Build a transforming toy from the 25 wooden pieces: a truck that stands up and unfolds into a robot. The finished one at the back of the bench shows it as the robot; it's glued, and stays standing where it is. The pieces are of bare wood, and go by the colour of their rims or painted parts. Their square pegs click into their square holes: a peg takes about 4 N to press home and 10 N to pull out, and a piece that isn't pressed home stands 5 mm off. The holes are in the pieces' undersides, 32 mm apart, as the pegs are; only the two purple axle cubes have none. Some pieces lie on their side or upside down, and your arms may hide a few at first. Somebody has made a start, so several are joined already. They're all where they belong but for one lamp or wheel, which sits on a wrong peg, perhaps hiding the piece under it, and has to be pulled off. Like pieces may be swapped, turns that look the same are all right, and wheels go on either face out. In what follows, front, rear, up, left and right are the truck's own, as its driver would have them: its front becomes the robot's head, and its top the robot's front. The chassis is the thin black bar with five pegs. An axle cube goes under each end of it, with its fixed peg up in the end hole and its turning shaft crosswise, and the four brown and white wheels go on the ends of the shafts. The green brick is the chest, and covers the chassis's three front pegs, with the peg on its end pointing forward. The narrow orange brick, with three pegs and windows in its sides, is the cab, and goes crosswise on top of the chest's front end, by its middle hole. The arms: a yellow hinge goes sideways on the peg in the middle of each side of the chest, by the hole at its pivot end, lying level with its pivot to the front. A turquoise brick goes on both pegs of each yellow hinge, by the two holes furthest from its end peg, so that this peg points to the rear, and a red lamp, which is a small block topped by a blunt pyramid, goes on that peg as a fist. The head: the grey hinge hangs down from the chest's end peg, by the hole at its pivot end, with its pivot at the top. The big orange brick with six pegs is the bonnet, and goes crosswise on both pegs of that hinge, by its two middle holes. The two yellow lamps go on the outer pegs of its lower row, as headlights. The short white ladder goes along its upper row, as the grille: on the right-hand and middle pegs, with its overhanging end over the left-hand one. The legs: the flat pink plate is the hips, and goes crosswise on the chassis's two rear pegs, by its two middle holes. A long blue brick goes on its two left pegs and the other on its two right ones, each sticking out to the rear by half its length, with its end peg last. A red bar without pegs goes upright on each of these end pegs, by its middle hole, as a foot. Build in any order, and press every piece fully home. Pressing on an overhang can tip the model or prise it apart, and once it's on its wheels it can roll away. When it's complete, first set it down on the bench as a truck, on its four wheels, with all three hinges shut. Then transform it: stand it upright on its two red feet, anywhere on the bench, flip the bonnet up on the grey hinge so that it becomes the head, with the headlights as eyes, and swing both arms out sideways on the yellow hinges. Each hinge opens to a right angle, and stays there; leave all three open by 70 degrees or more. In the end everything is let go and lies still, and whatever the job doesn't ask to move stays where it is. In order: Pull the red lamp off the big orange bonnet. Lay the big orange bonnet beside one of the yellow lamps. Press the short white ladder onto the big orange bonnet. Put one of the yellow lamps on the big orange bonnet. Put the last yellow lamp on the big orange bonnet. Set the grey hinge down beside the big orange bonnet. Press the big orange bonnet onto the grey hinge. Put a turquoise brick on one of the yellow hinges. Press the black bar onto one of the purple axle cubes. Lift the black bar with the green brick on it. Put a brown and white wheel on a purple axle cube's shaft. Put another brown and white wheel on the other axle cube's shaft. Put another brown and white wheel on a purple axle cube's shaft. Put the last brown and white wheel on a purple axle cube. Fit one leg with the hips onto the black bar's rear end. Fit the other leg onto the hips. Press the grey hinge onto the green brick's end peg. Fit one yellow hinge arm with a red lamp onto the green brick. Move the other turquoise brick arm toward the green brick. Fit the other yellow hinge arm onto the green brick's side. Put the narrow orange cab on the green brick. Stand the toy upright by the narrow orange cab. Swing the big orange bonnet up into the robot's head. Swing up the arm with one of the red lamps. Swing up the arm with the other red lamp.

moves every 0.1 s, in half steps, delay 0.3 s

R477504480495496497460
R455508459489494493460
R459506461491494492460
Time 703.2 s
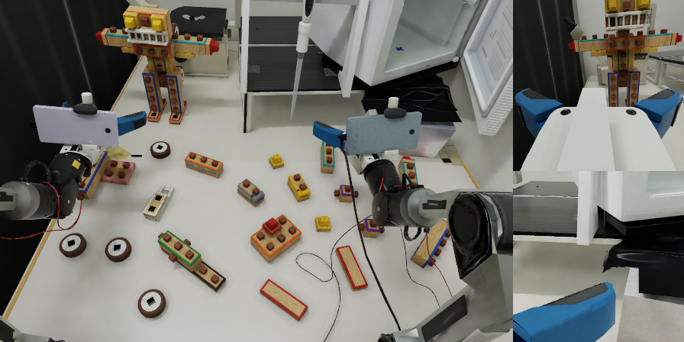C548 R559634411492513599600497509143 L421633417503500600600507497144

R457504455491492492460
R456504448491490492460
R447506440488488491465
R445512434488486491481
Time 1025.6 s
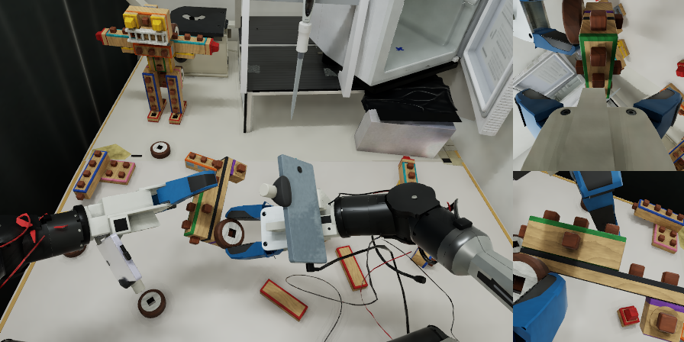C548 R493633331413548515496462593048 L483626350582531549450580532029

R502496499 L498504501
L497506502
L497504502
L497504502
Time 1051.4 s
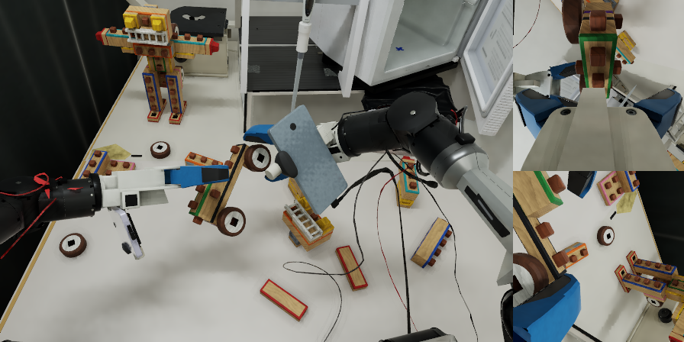C548 R506620367431563535451423541075 L488624358586533540449566556029

R554474549497526502500 L489490509503496500490
R558478554495528504500 L480480516506490501490
R559480558494530505500 L470472521508488501490
R551484564489532506500 L457454526516484500490
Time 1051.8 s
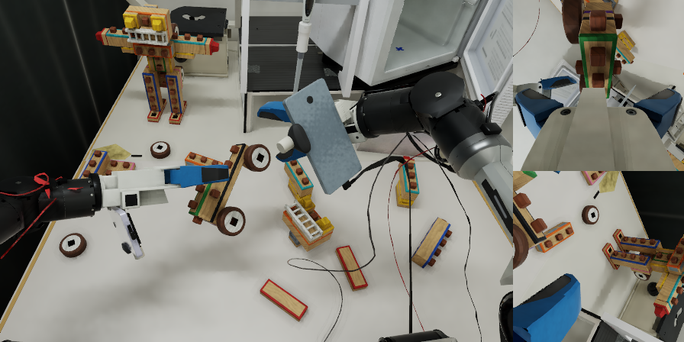C548 R512610372433561542457421545075 L488624358586533540449566555029

R544490569486532508500 L446442532518480501490
R538494567486530508500 L447442529518480501490
R522502570485526510500 L443440527518478501490
R507508573483524514500 L439440525520478500490
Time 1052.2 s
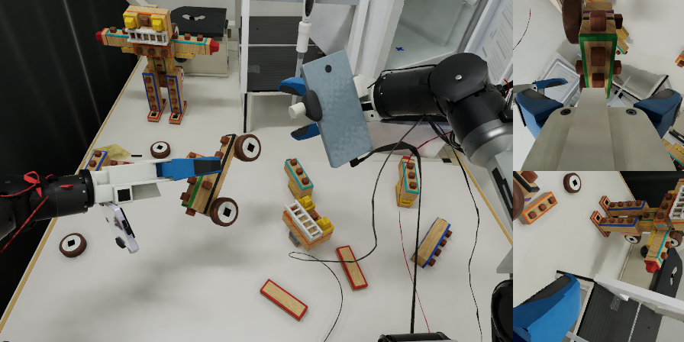C548 R519603380437558552468420552075 L483621362582532547444562555029

R495510575481524515500 L434436526521476501490
R476520573478522515500 L435430521522476503490
R458526569477518516500 L436422515525476503490
R449530568477516516500 L437424511524476504490
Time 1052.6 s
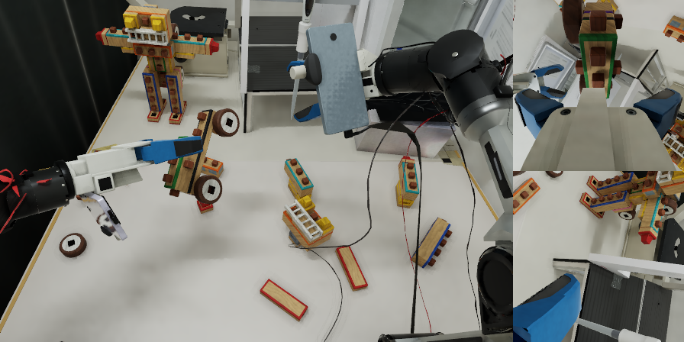C548 R522600389440558555482423561075 L473612367576527560437557554029

R441538561477514516500 L443422502525478506490
R434542555476512514500 L446418496527478505490
R431542549477512513500 L450416491527478505490
R428544544479510512500 L455414485528480506490
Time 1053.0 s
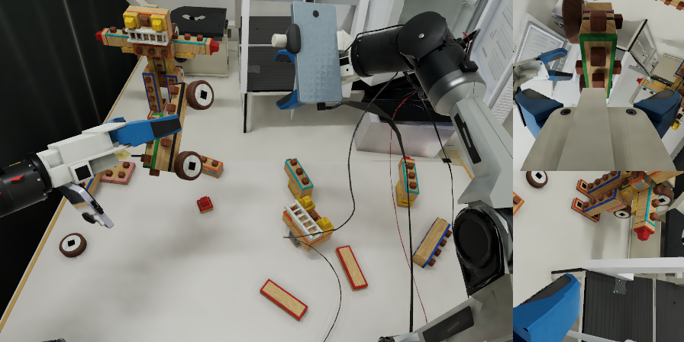C548 R514601399439559553494430571075 L463602369567520572430548552029

R427546540480510510500 L461410477528482506490
R426548538480510510500 L463410473529482505490
R425550531480508510500 L470410468529484505490
R423550525482508509500 L473410463528484503490
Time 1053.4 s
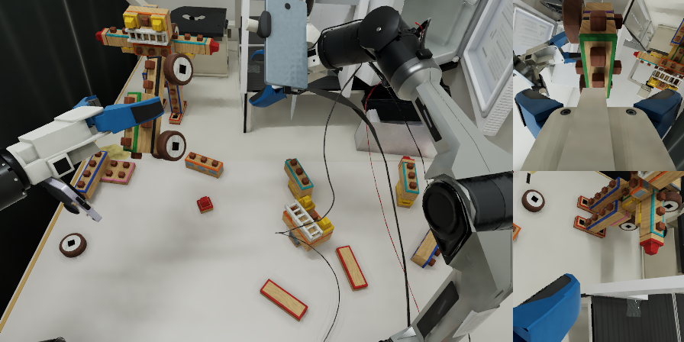C548 R502606404436560548503440580075 L456589368559512580423538551029

R423550522483508508500 L478408459528486503490
R423552515482506506500 L480412455528488503490
R422554511484504505500 L486416450527490502490
R422554505484504505500 L489418447527490502490
